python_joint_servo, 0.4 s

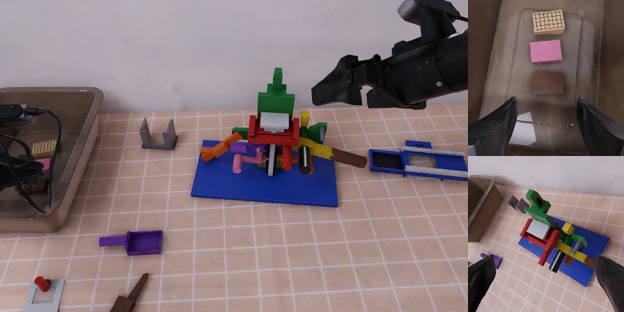R joints 9 94 -75 45 45 -33, 414 -126 225, 46 57 -68, 40 -81 -42, 100. L joints 16 106 -60 -21 20 27, 420 386 63, 49 4 -87, 8 -100 0, 60. Camera 14 18 543, 68 2 -73, -1 -100 -3
right.servo_j([0.159, 1.640, -1.306, 0.781, 0.781, -0.569])
right.gripper.move(0.100)
left.servo_j([0.276, 1.851, -1.042, -0.364, 0.355, 0.470])
left.gripper.move(0.060)

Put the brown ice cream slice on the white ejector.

left.servo_j([0.268, 1.900, -1.056, -0.386, 0.321, 0.492])
